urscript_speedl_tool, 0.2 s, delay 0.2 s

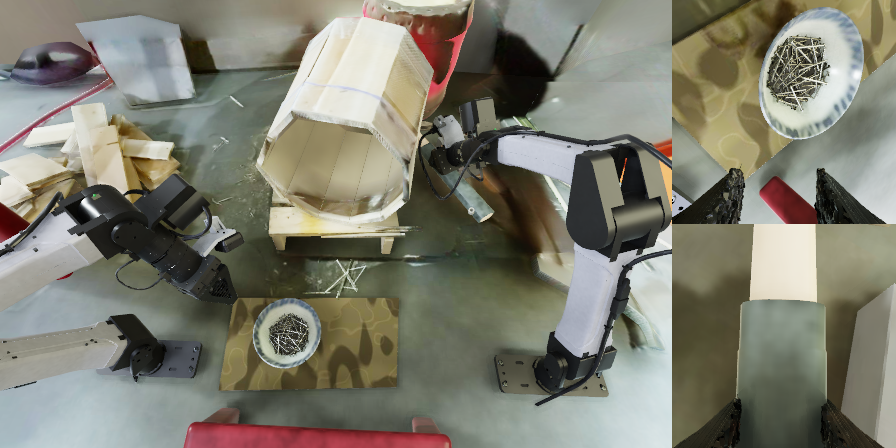R 258 667 587, -26 80 54, 88 -3 47, 33. L -210 570 186, 47 85 -25, 76 -53 -38, 37. Camera 732, -1 86 51, 100 2 0

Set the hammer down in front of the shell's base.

speedl(in_tool([0.003, 0.002, 0.000, 0.00, -0.01, 0.01]), a=5) # right
rq_move(255) # right
speedl(in_tool([0.000, 0.000, 0.000, 0.00, 0.00, 0.00]), a=5) # left
rq_move(151) # left
